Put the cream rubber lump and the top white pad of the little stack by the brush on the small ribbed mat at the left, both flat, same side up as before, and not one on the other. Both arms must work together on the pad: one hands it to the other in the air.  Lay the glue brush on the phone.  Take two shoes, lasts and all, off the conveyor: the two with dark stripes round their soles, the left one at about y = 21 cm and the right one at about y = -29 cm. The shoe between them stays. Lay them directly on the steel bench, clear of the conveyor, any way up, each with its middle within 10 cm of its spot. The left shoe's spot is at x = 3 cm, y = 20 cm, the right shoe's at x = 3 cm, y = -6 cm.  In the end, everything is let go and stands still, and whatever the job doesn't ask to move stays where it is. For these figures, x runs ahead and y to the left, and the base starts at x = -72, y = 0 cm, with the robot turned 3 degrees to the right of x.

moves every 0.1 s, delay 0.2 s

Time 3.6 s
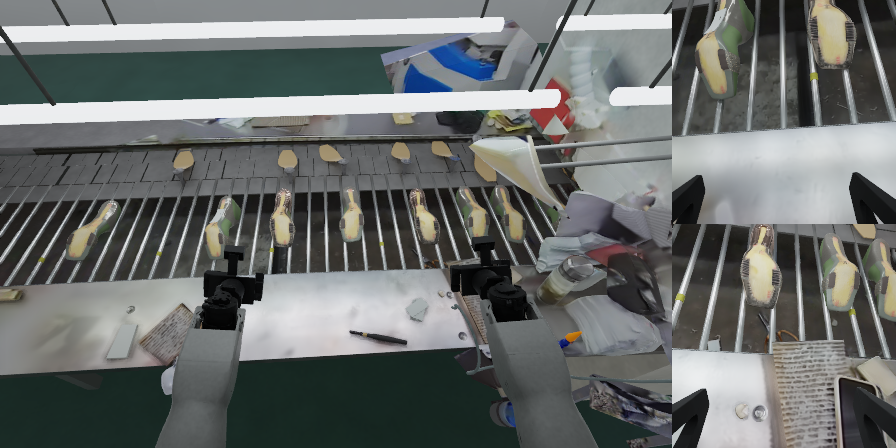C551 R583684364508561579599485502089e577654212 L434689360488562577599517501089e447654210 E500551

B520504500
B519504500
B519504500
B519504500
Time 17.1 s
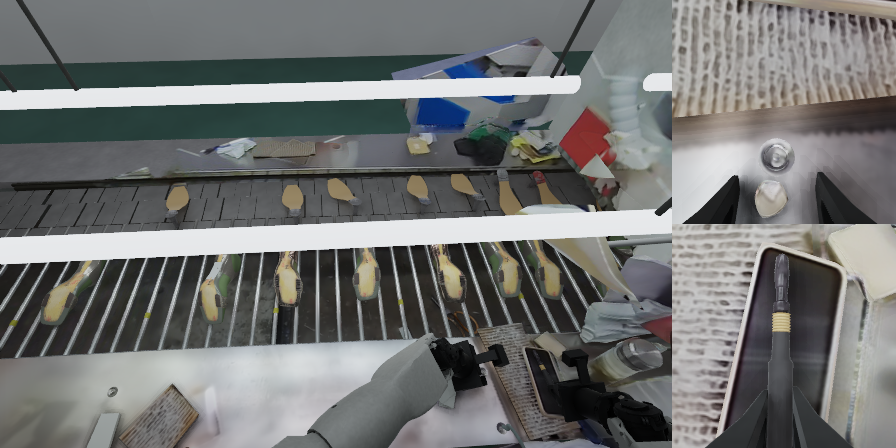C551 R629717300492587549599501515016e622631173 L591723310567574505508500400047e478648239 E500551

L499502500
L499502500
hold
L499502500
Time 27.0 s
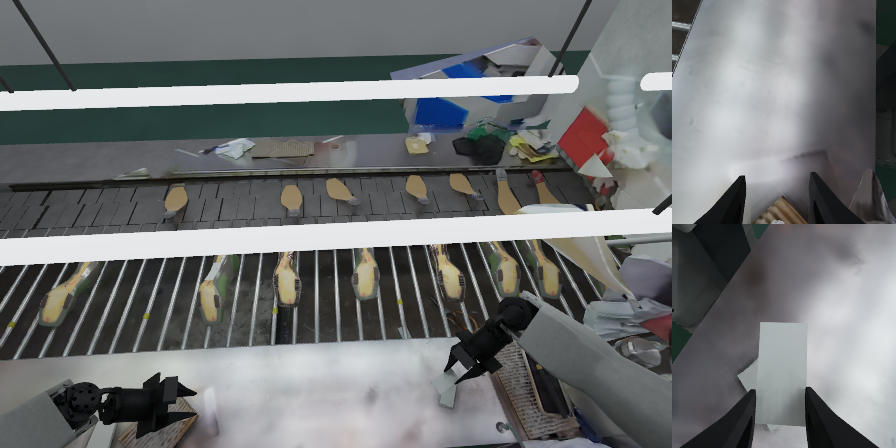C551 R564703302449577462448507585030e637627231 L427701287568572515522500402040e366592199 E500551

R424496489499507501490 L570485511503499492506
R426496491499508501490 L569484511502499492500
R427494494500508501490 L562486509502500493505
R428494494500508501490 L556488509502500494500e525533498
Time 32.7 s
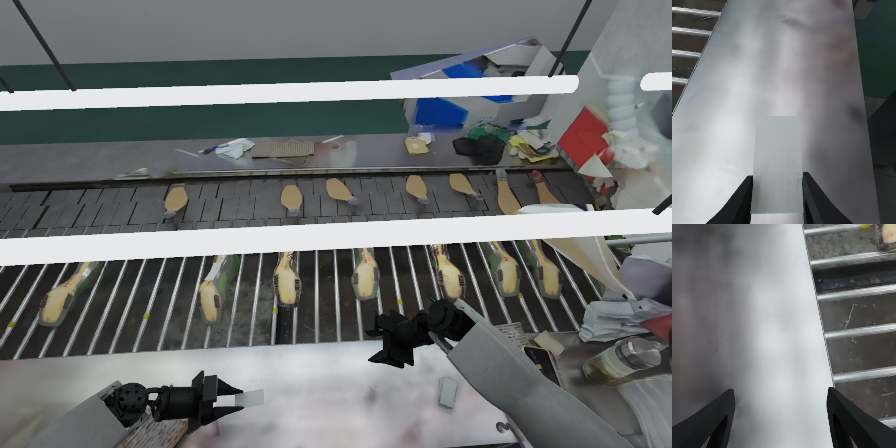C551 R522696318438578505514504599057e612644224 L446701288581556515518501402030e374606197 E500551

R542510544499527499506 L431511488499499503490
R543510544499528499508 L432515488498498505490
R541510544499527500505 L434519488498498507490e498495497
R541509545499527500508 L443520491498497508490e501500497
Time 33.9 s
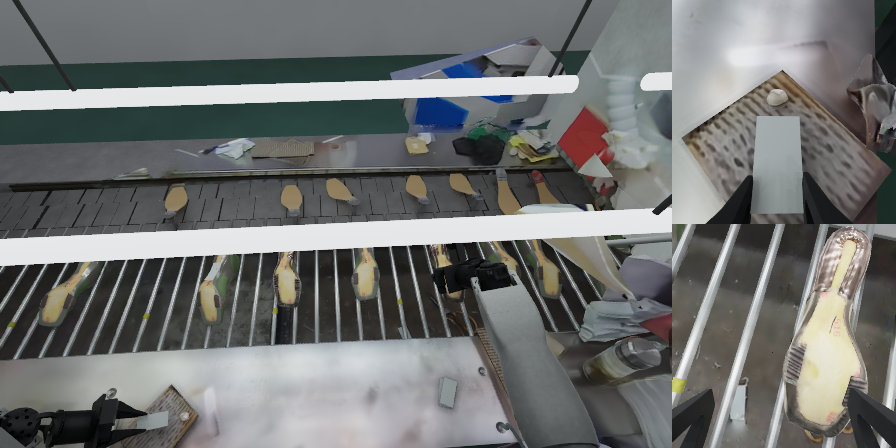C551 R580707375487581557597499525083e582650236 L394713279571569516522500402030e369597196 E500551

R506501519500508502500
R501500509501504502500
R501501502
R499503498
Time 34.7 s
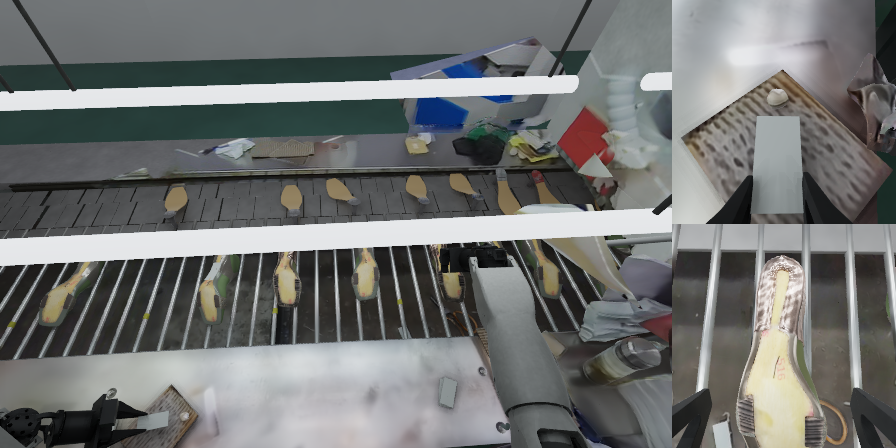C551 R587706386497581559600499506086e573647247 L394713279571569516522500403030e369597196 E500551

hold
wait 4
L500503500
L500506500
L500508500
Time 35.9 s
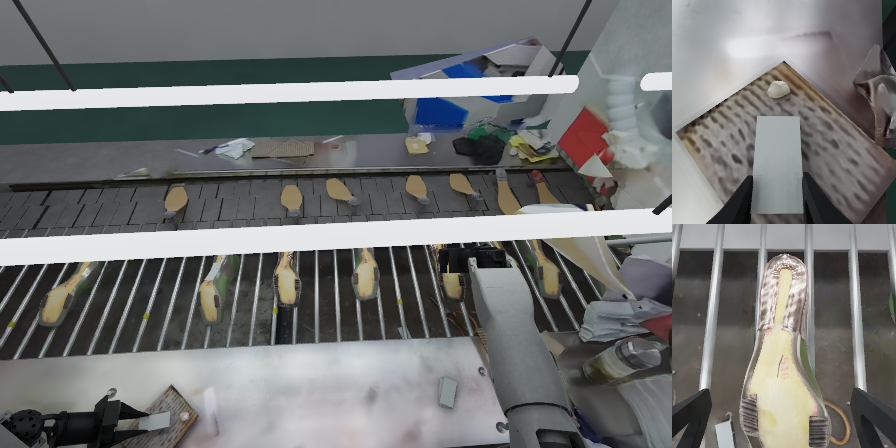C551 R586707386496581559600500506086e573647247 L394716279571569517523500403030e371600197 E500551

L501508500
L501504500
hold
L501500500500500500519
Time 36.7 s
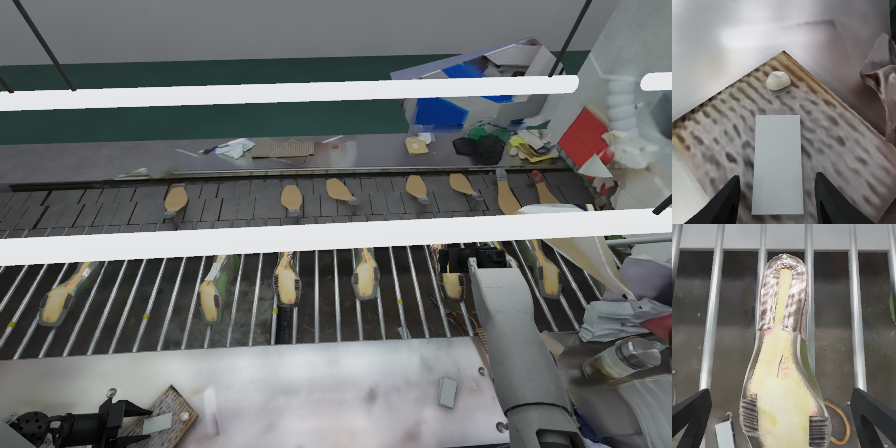C551 R586707386496581559600500506086e573647247 L394720279571569517522500403046e373604197 E500551

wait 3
L500492500
L499485500
L502469500
L498455504499499501500
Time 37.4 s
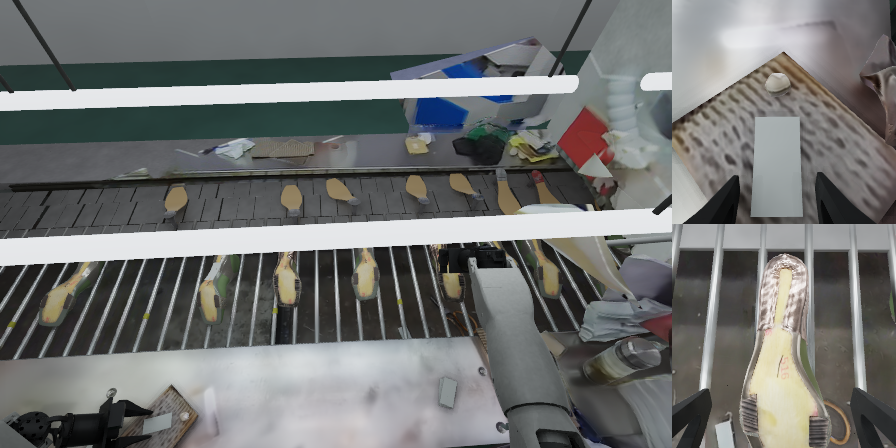C551 R586707386496581559600500506086e573647247 L396719279571568516522500403046e372602197 E500551

L506456519499494502500
L514467528498490502500
L530484542498484501509
L543497549498480501509
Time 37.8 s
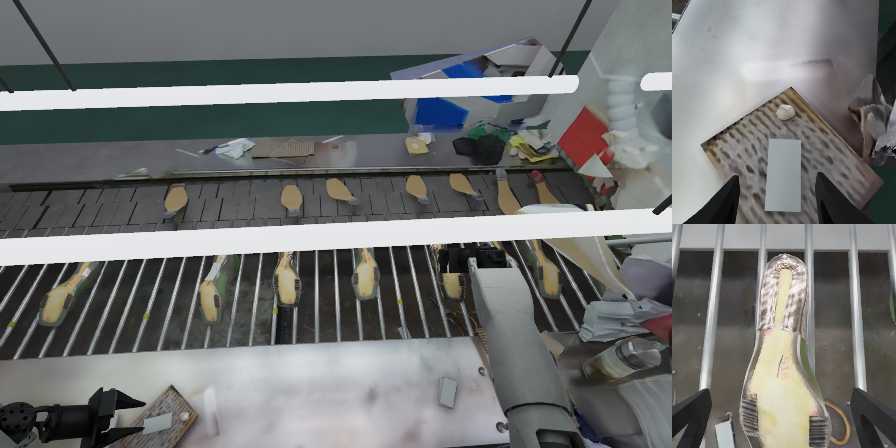C551 R586707386496581559600500506086e573647247 L396705284568570520529499404046e366591196 E500551

L548503555498479501510
L550500560499479500506
L546497565500478500508e533553508
L544496563500479500506e537553511
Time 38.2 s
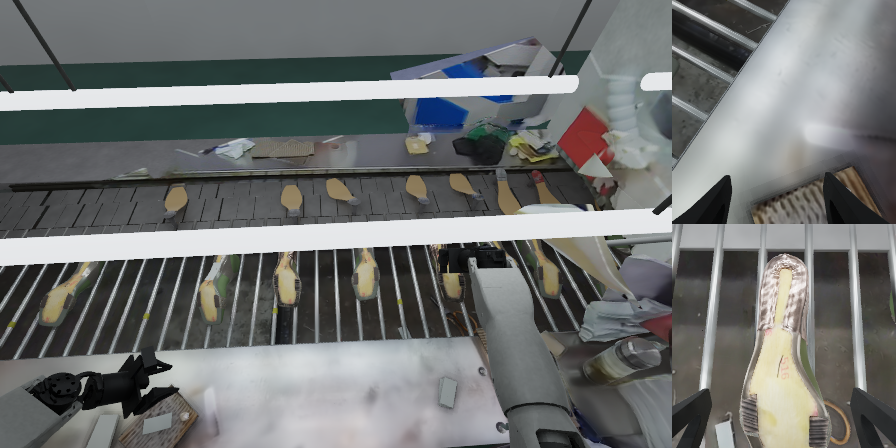C551 R586707386496581559600500506086e573647247 L409704303557574535555497416057e370598198 E500551

L532498542500485499500e527537509
L532498542499485499506e529536513
L524497531500490500506
L525496536500488500500
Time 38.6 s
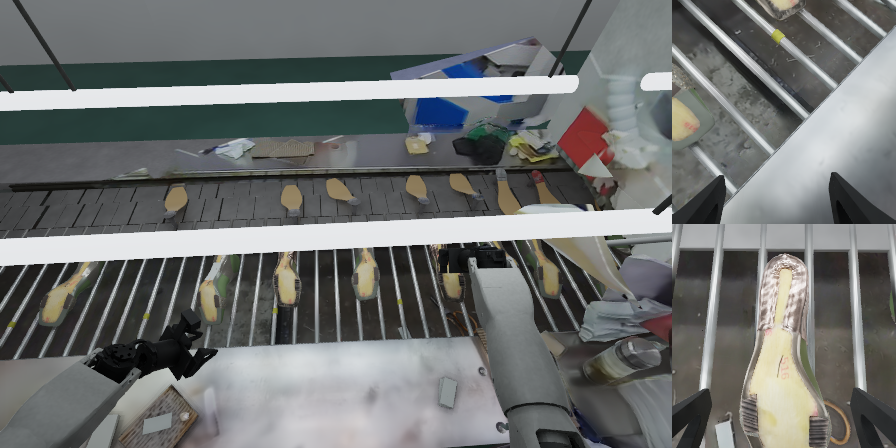C551 R586707386496581559600500506086e573647247 L423705322546575547574497433064e381615201 E500551

L519498529500490500500
L525499533499488500505
L523499529499490500505
L533500541499486500500
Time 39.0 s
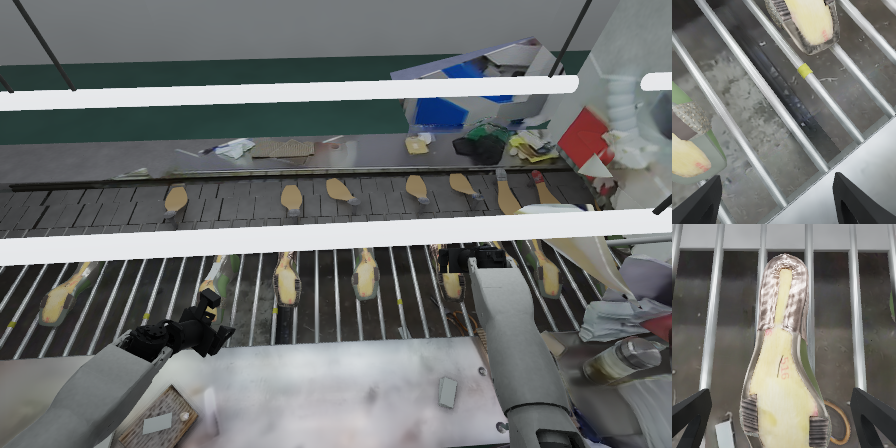C551 R586707386496581559600500506086e573647247 L429705335536577553584499445069e390625206 E500551

L539500552498481500506
L544501564498476501506e578544544
L556499573498473500509e595543553
L562500579497470500506e609538564
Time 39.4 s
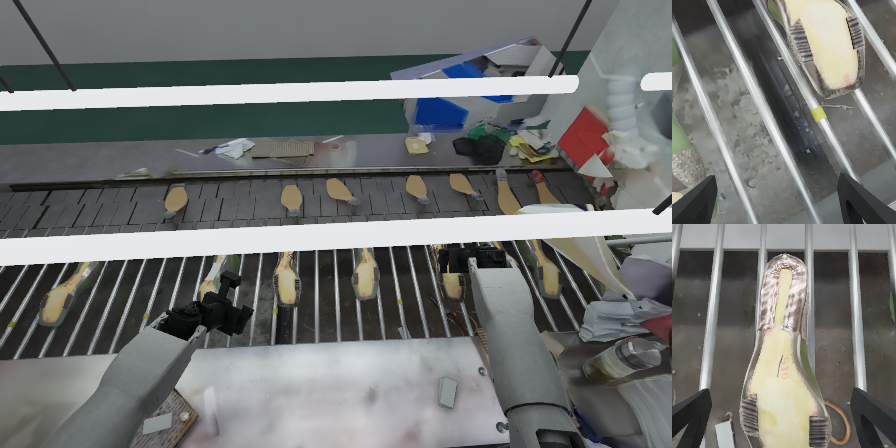C551 R586707386496581559600500506086e573647247 L438706347524579557592500461075e403635214 E500551

L561500581496469501507e614530570
L564499584496468501505e619521577
L561498574496473501505e607512571
L557497564496477500500e594506565
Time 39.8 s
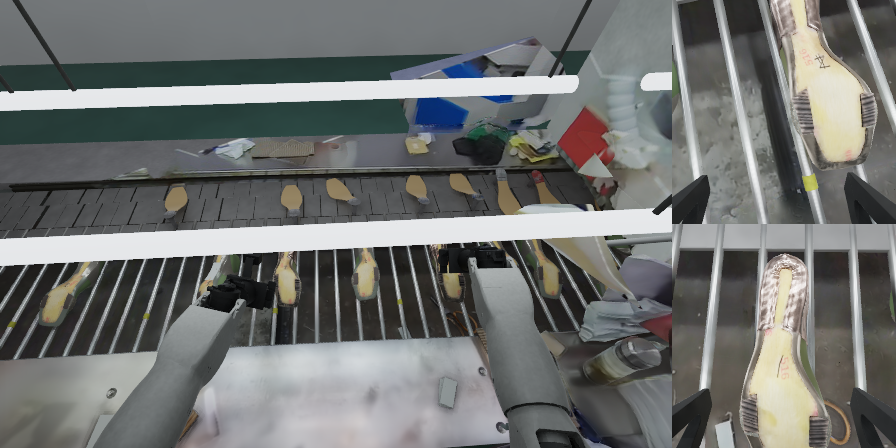C551 R586707386496581559600500506086e573647247 L447707363510579560598501482084e423644225 E500551

L549496548497483499500e573501551
L538495534498489499500e552499536
L526495520499494498500e530498521
L511498507
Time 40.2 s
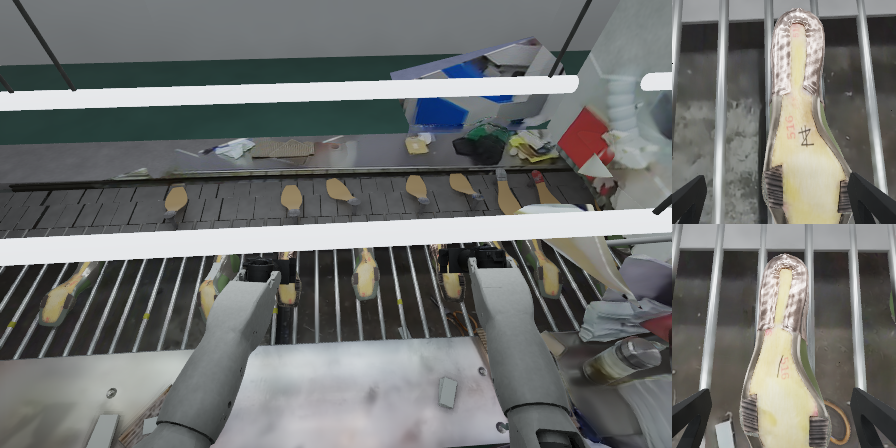C551 R586707386496581559600500506086e573647247 L458707378497581559600503502086e442647239 E500551

L497502499
L489503498
L493502499
L497501500
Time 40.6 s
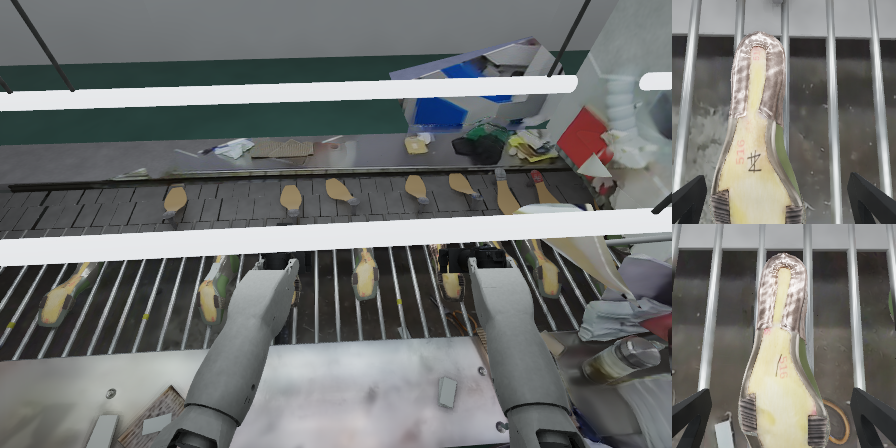C551 R586707386496581559600500506086e573647247 L465706382498581559600499505086e450647244 E500551

L498501500
hold
hold
hold
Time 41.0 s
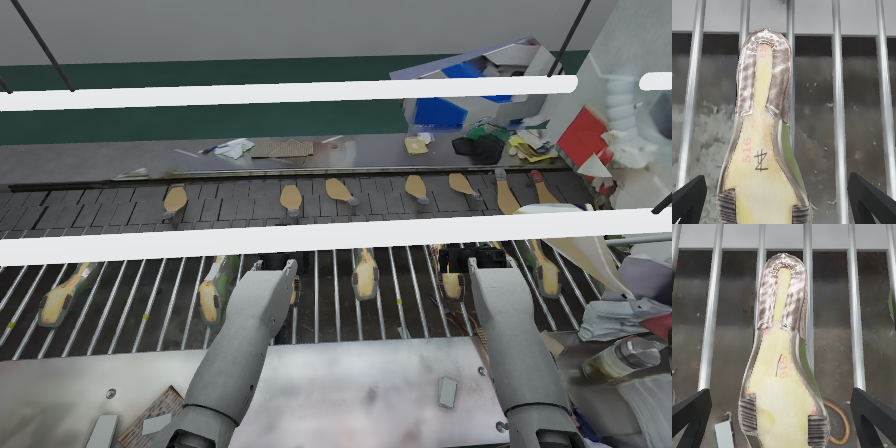C551 R586707386496581559600500506086e573647247 L464706382497581559600500505086e449647244 E500551

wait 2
R499503505499500497500 L497504504499501497500
R498506509499500494500 L494508509499501493500
R494512516499501489500 L487514517499501487500
R488511525499500486500 L483514524499500483500
R483513529499500486500 L483516523499500485500
R485512529499500487500 L486517522499500489500e490484530
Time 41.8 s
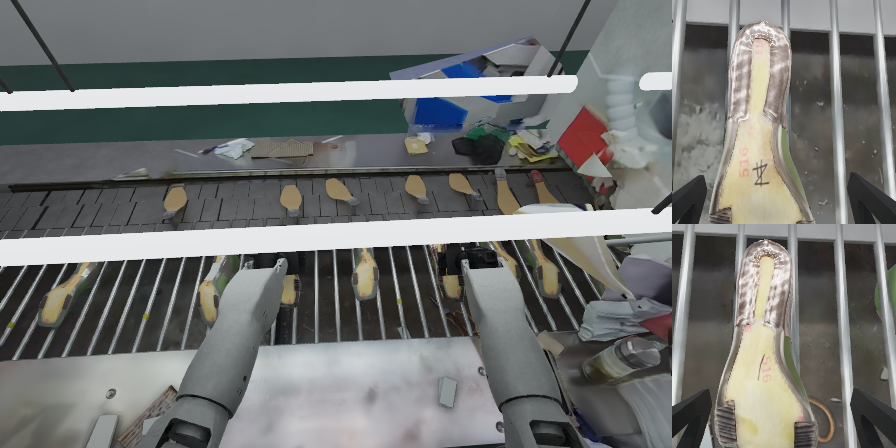C551 R588712388508582557599488504086e571645251 L462712385510582557599486503086e447645248 E500551

R493513521499501490500 L496518515500500493500
R496513515499500494500 L501517511
R500513511 L505517508
R503515508 L512519506
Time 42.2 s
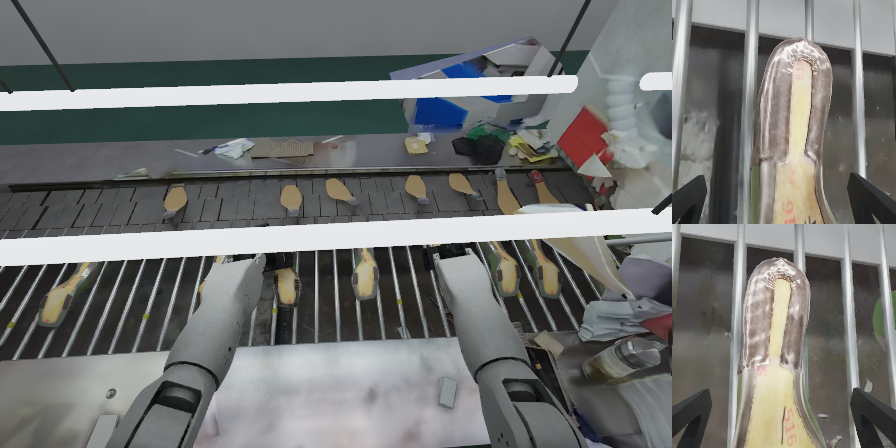C551 R584718397521580556596472503086e565640263 L454719392520580556596473505086e443639259 E500551

R505515507 L513517506
R507515506 L510513507
R507512506 L506505505500501499460
R507508507 L504500503500501499460
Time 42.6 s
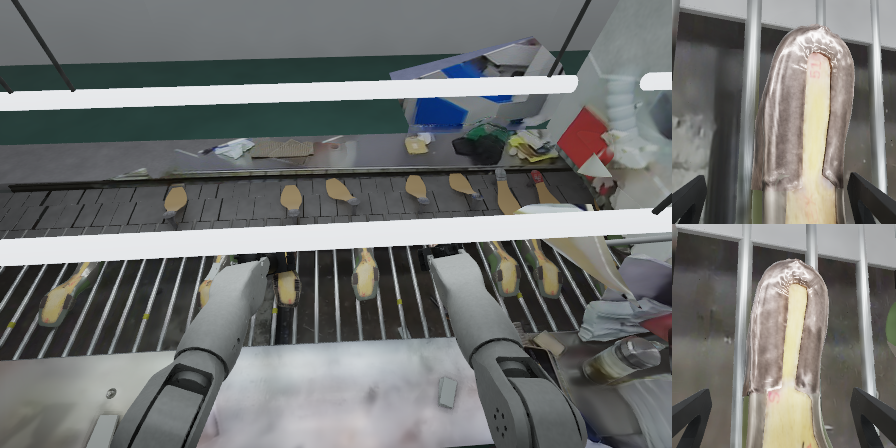C551 R583725399522580556596471505086e564635270 L456726394520580556596473505086e446637264 E500551

R505501506501500500460 L501499501500500501461
R504497505501500500460 L501500500500500501478
R504497503501501500462 L501500500500500500478
R503499501500501500480 L501501499500500500478
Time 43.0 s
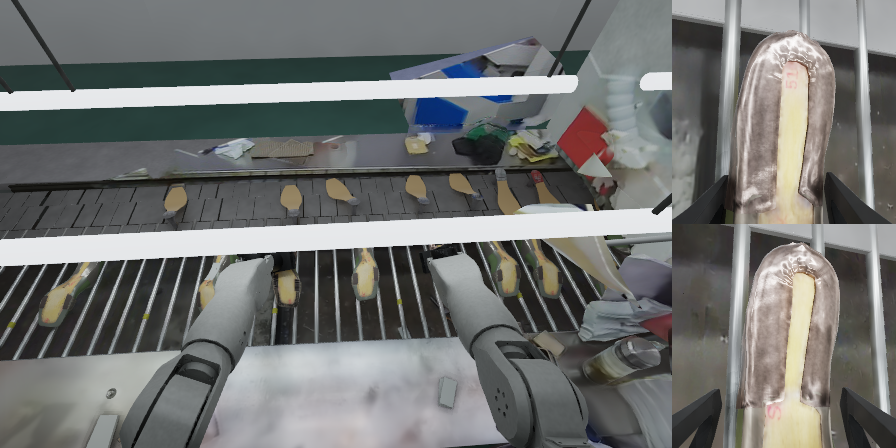C551 R584728401522580556595470505064e565632275 L459726396522580556596471504058e448636267 E500551

R502499501500500500480
R502500500500500500480
R502501499
R502500500
R502500500
R502500500
L500493500
L500486500
R502493500 L500476498
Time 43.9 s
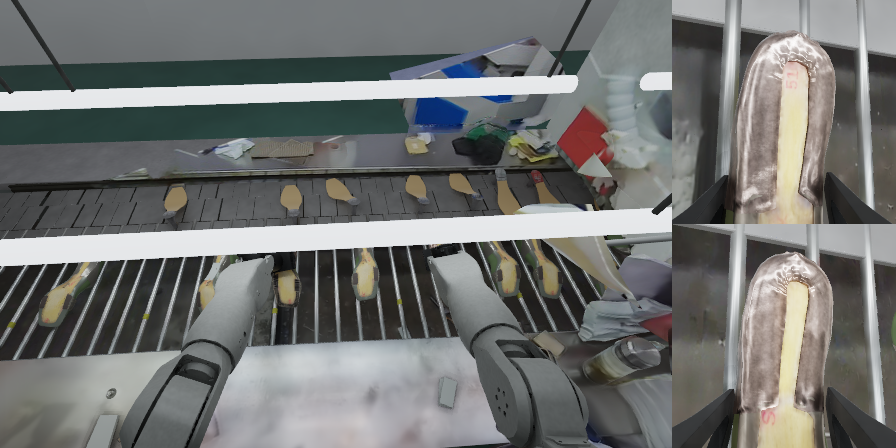C551 R584728401522579556595470504055e565632275 L459726396521580557596471504057e448636266 E500551

R502486500 L501466501502501499480
R502474501e509514481 L501448503508500498480
R501465503e509515478 L502430507513500498480
R503446506507499498490 L503431493513502498490
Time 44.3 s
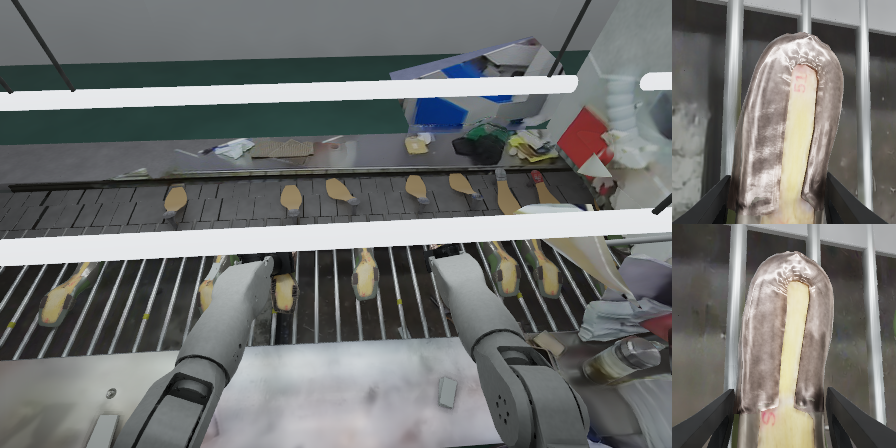C551 R584728399521581554596472504055e566634272 L459722390520582554597474504055e445640259 E500551

R503433507512500498490 L503443478511503498490
R495433496513497499490 L503465455508506498490
R491441484511495500490 L502482439505508499490
R480460466508490499490 L502491427504510499490e460504431
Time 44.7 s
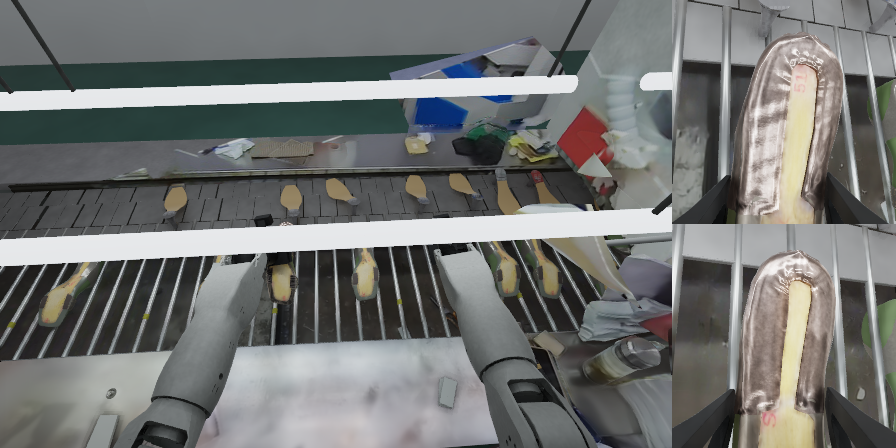C551 R584710398521577560596472503055e569642260 L460700386522573565596473498055e438645243 E500551

R469476454505486499490 L503491422504510498490e456498428
R459487445504483499490 L504488420505511498490e454492426
R456492440503482500490e522513433 L505486417506512498490e454486425
R456492438504481499490e524509434 L507491411505512498490e455481423
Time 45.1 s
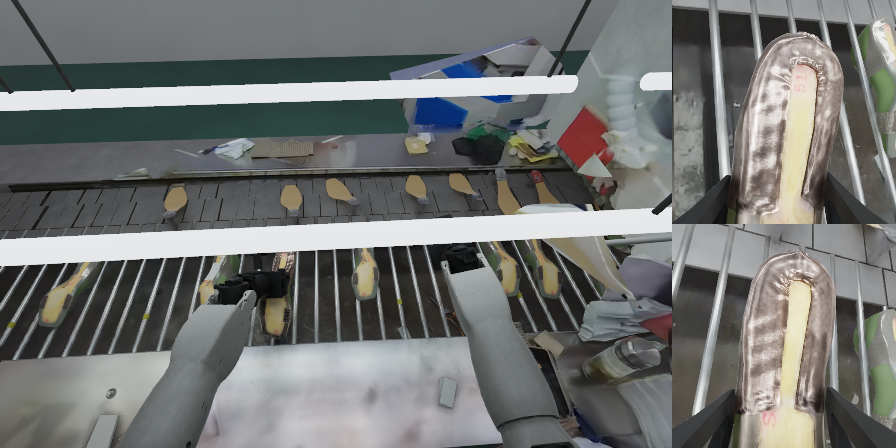C551 R576698385511572568595473513055e574649240 L461700362528572563596473488055e428647221 E500551

R456491438505480499490e526504436 L508494405503512498490e456476421
R456490438505480499490e526500439 L508499401502512498490e460472421
R455491438504481500490e526497444 L507502401501511498490e464469423
R472492463503488500490 L506500423501508499490e473474440
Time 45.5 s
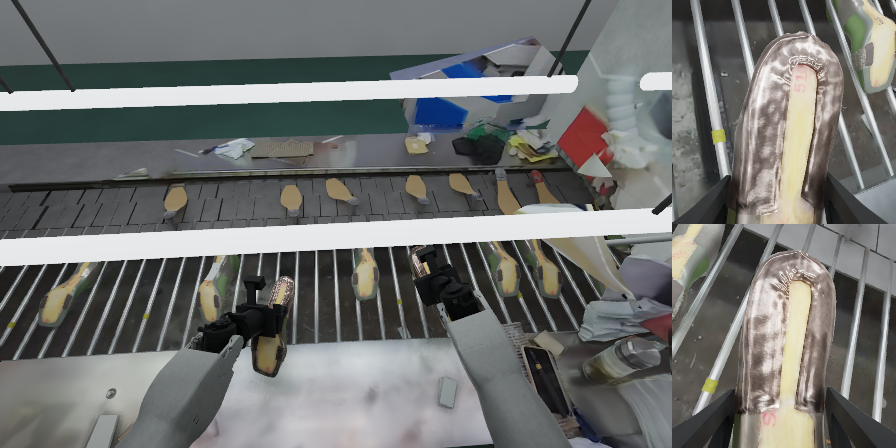C551 R560698362494571570590473534055e582652218 L462700338535570562594473478055e417643201 E500551

R474492467503489500490 L505503426501507499490e477473445
R472488464505487500490 L506505430500506499490e480474450
R460489451505484501490 L505504447500505498490e486479463
R455500442502485501490 L504501465500503498490e491486476
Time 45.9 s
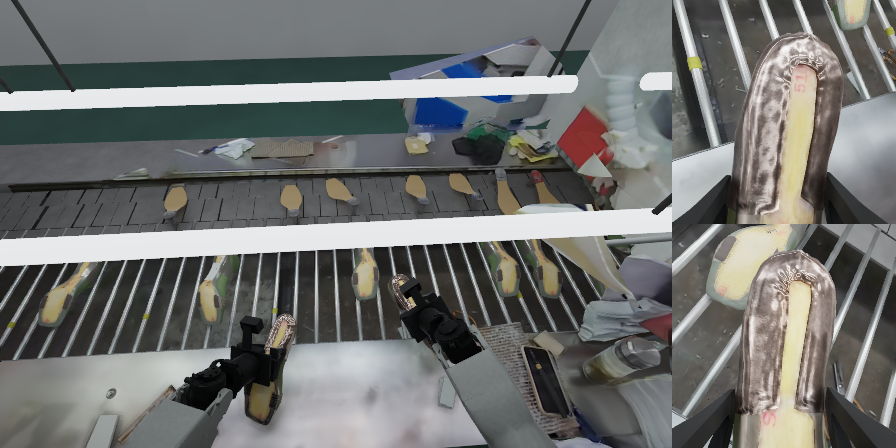C551 R548699343481570569582473550055e589651202 L464704314539571559592473471055e410636183 E500551

R457505441501487501490 L502494490
R457504443501488501490 L502487507503500499490
R463501452501490501490 L503484512504500498490
R468498460502492501490 L502486511504500498490
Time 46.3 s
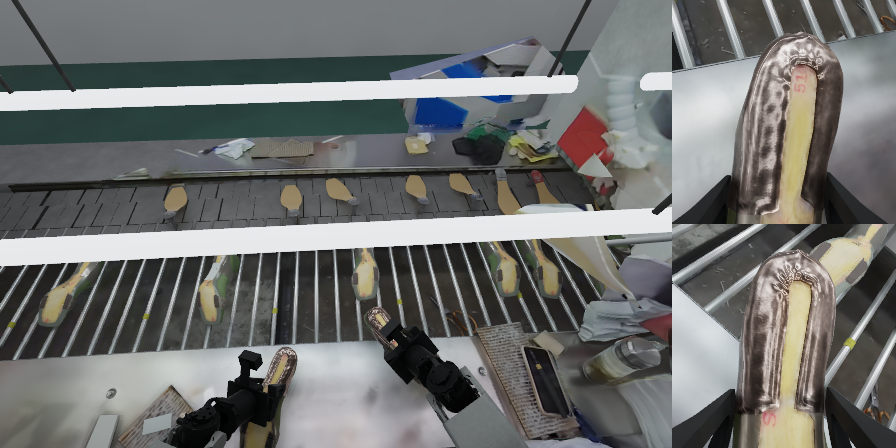C551 R532702320467570563571474565055e596647188 L464708299541573555591472469055e407630174 E500551

R480496476502495500490 L502489509503500498490
R485495486502497500490 L502490508
R490491497503498501490 L502491507
R494489504503499501490 L502493505
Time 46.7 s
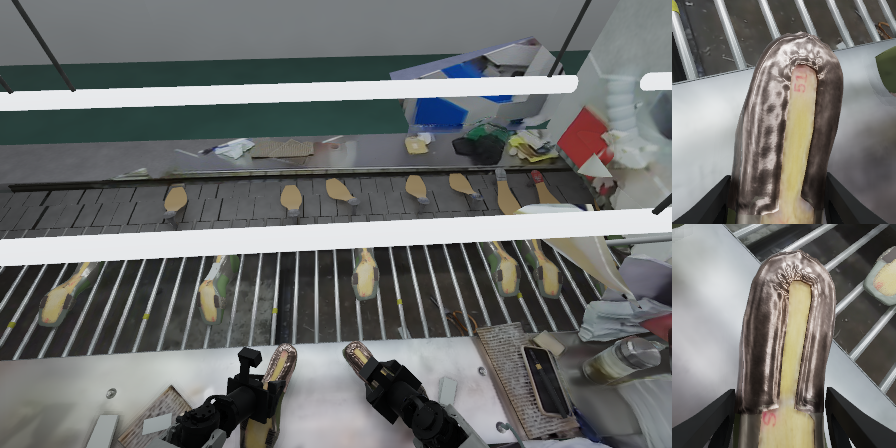C551 R522705303460571558564476573055e597644180 L464706301542572556591472468055e407630174 E500551

R496489506503500501490 L501497502
R496489505503500501490
R496489505503500501490
R496489505503500501490
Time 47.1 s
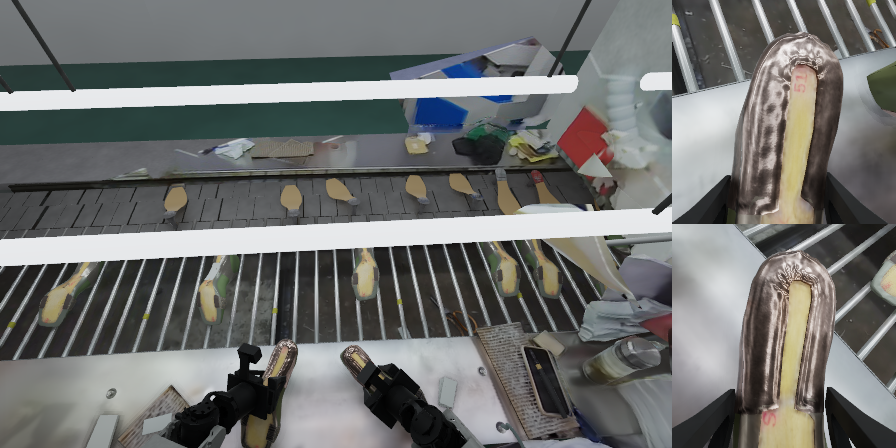C551 R521706302460571558564476573055e597644179 L465704302542570557590472468055e407631174 E500551

R497492504
R498496502
R499498502
R499498502
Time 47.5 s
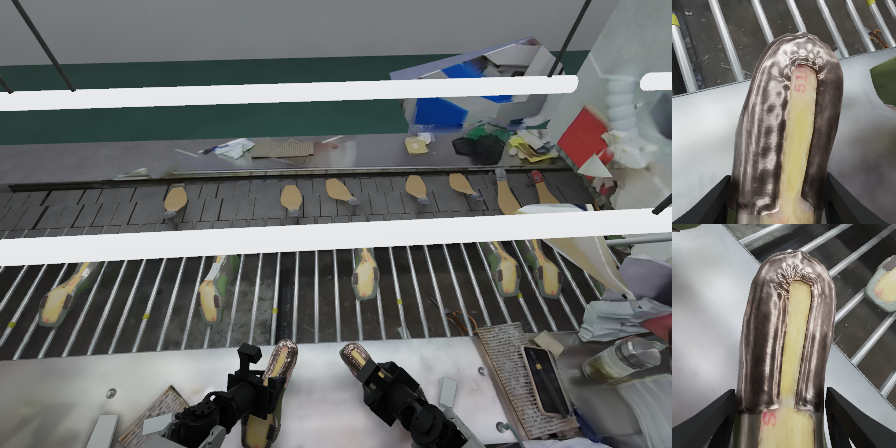C551 R520704303460570559564475573055e597644179 L465704302542570557590472468055e407631174 E500551

R499498501
hold
hold
hold
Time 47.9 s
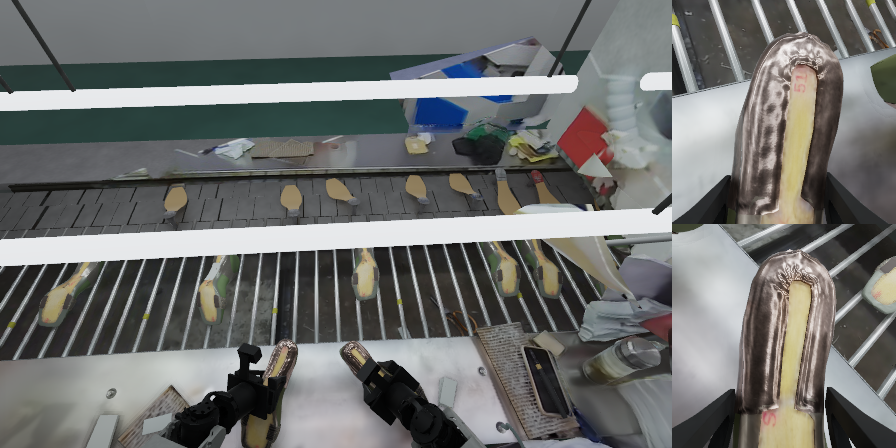C551 R520703303460569560564474572054e597644179 L465704302542570557590472468055e407631174 E500551

hold
R500504500 L500504500
R500508500 L501508500
R500512500 L501512500
R499514499 L501513500
R498512500 L500512501
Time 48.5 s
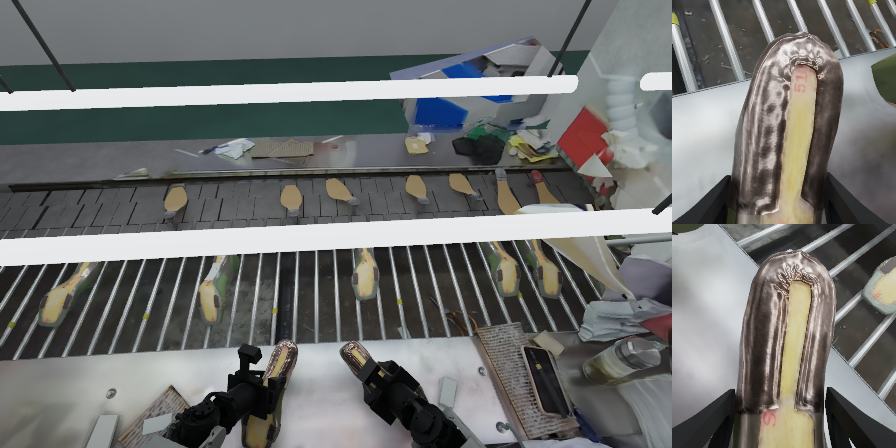C551 R521704304460569560564474572054e597644179 L465706302543570557590472467055e407631175 E500551

R498511500 L500511502
R499506500 L501507501
R499503500 L500505500
R498502499499500501530 L499503499500500501530
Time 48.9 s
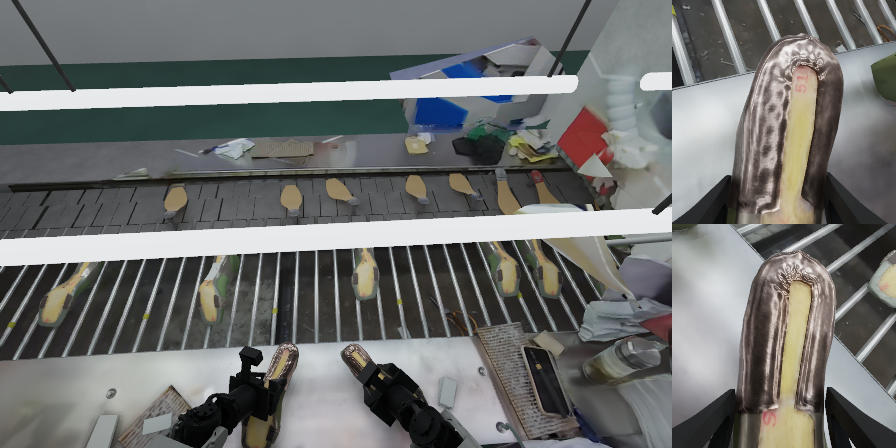C551 R521708304460569560564474572054e597645180 L465710302543570557590472467055e407632176 E500551

R498502499499500501530 L499503500500500501530
R499503499499500500524 L499503499499500501524
R501507496498500499506 L499505497498500501505
R501506495 L499505496
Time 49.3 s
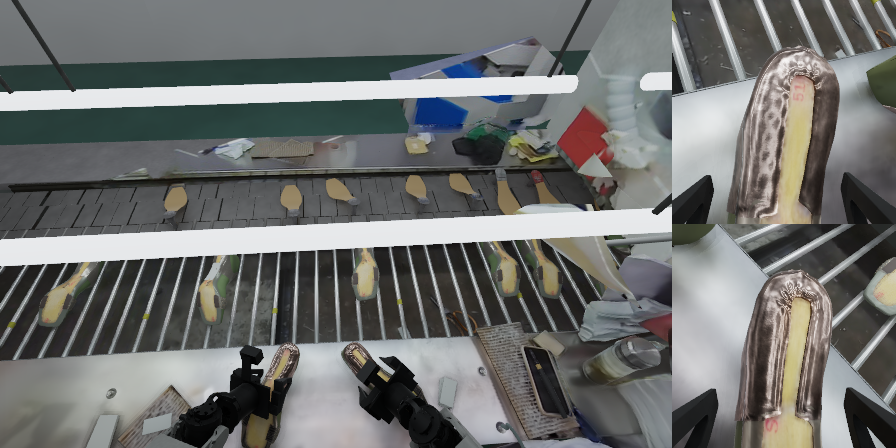C551 R520707305459567562564473572080e596645180 L465709303543569558590472467080e407632176 E500551

R501505496 L499503497
R501504497 L499502498
R501502498
R500501499
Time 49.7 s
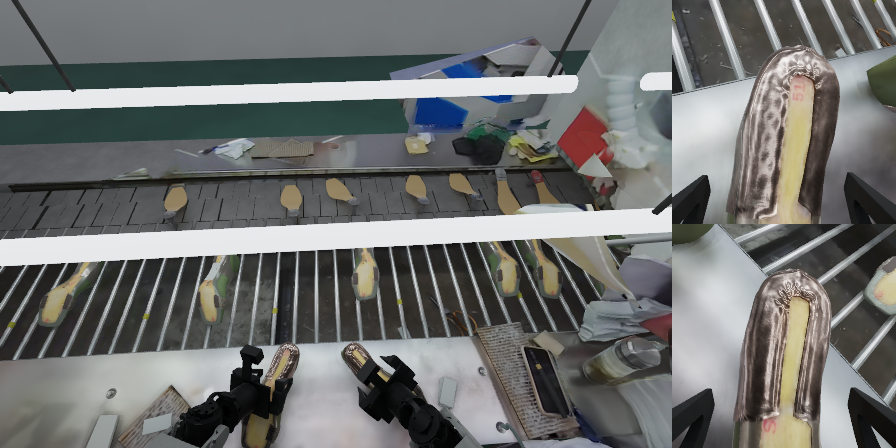C551 R520707305459567562564473572082e596645180 L465709303543569558590472467082e408632176 E500551

R500495498 L498493500
R499489497 L497487499
R499475494 L494473498
R499465490 L493463496
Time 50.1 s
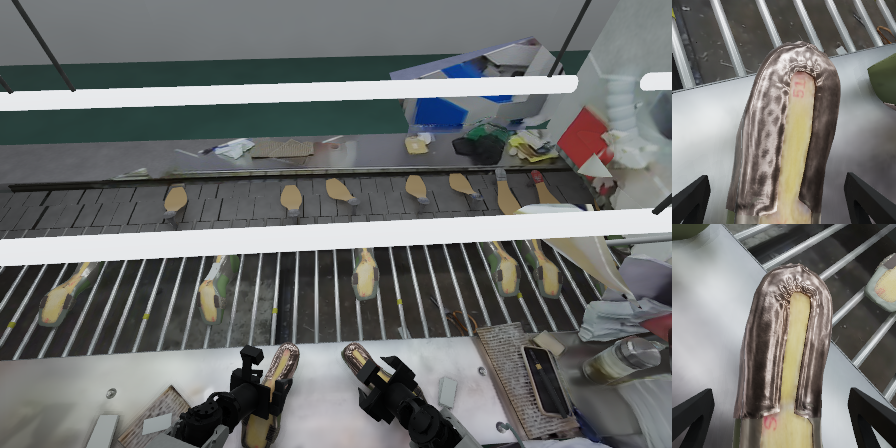C551 R521707305460568561564473572082e597645180 L465709303543570557590472467082e407631176 E500551

R507460486 L498458486
R513460485 L507459477
R522464484 L519465467
R530467487 L526471462
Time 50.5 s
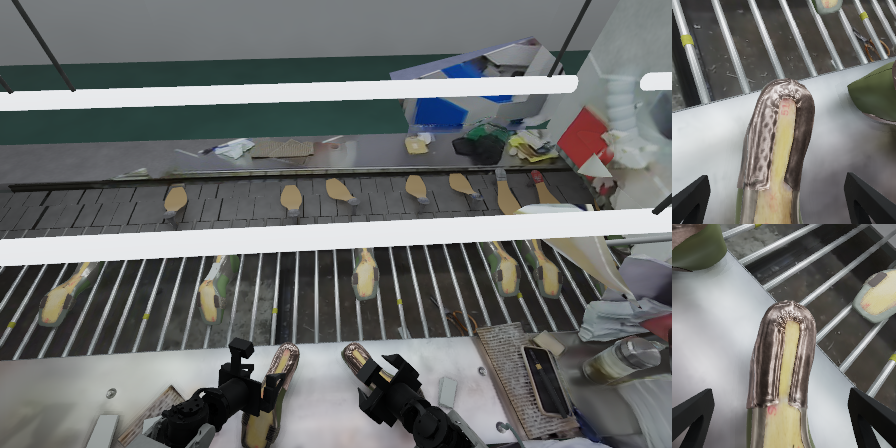C551 R520693301459568561564474572082e600642176 L463694301541570559591473468082e404627171 E500551

R525477489 L520481471
R515486491 L513488480
R506494495 L505495492
R501498498 L501498497
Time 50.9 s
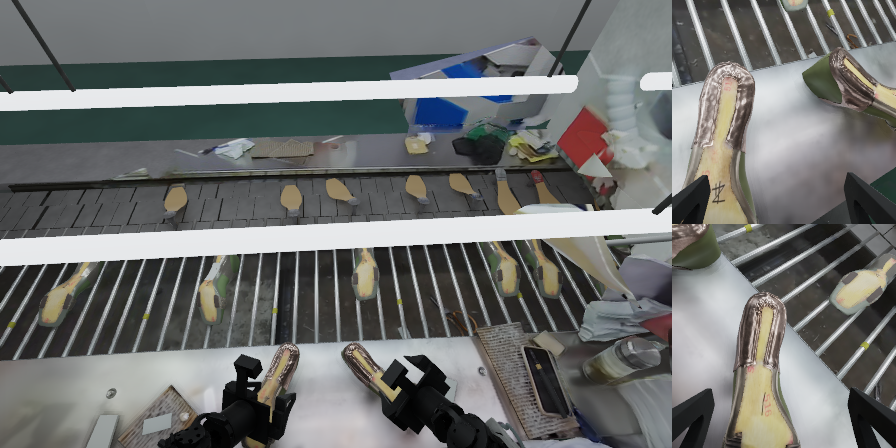C551 R530682297460567562564473572082e608637171 L471683289543570557590472467082e403622162 E500551

hold
hold
hold
hold
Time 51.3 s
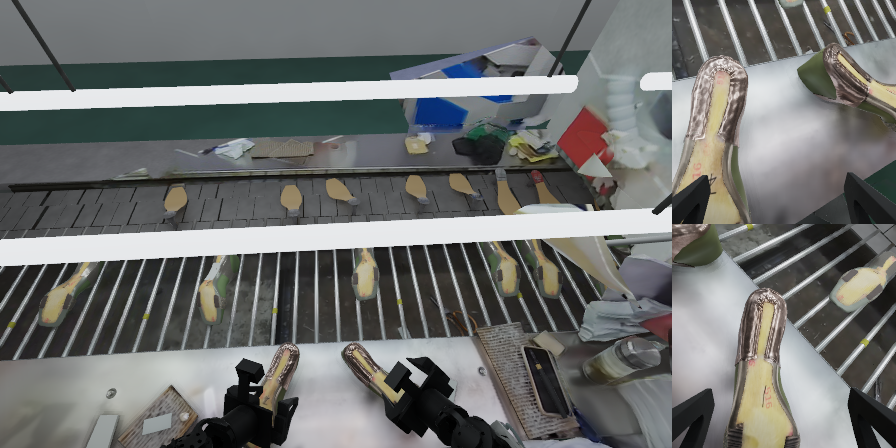C551 R531682296460568561564473572082e610636170 L472683288543570557590471467082e404621161 E500551

hold
hold
hold
hold
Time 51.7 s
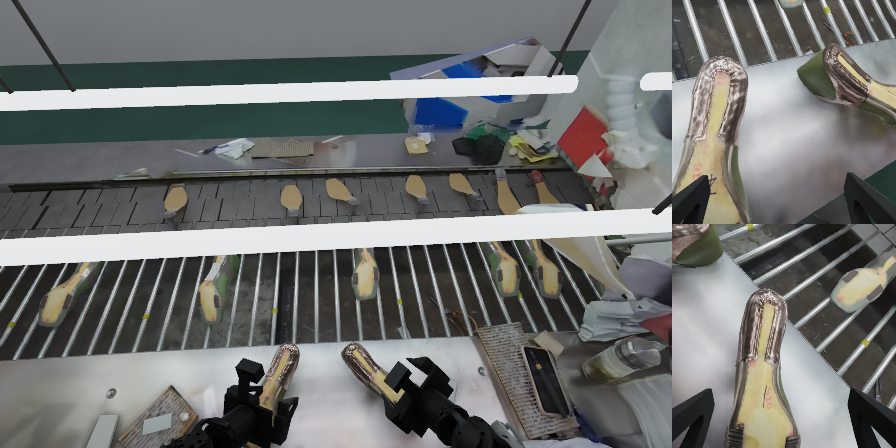C551 R531681296459568561564473572082e610636170 L472683288543570557590471467082e404621161 E500551

hold
hold
hold
hold
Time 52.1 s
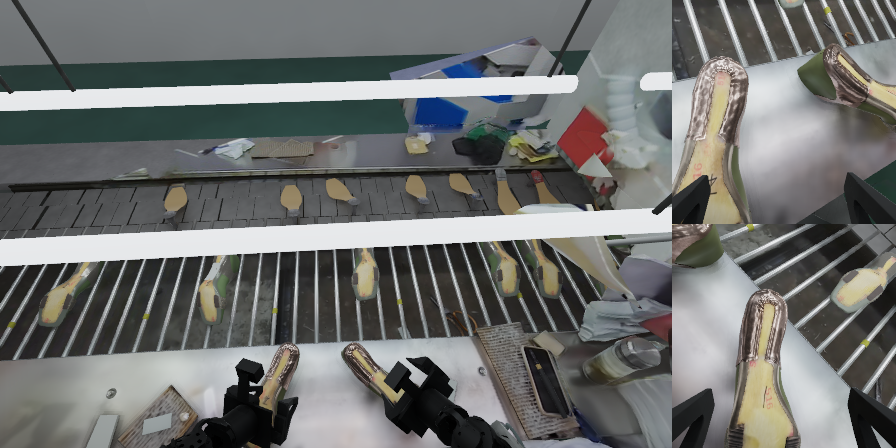C551 R531681296459568561564473572082e610636170 L472683288543570557590472467082e404621161 E500551

hold
hold
